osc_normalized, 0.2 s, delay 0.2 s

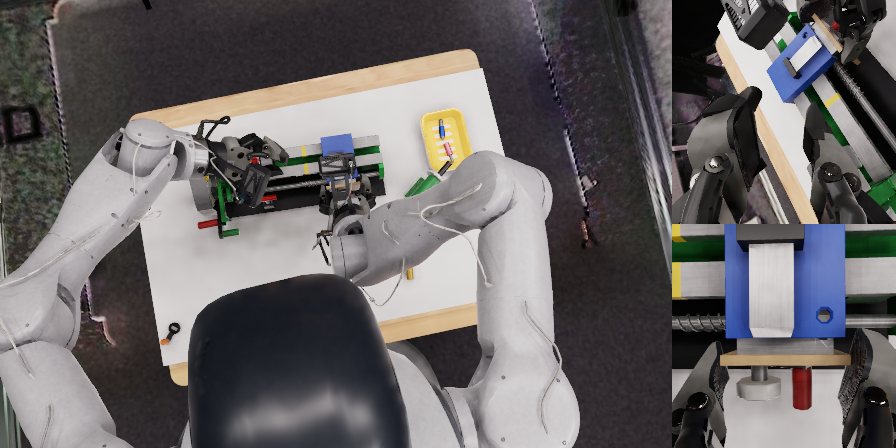R 416 -121 69, 67 -2 -74, -5 -100 -2, 76. L 453 -7 213, -9 -84 -53, -63 46 -62, 25. Camera 155 -49 1361, 14 -3 -99, -20 -98 0

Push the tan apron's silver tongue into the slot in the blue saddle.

[-0.024, 0.003, -0.005, 0.001, -0.004, -0.001, 0.42, 0.000, 0.000, 0.000, 0.000, 0.000, 0.000, 0.59]
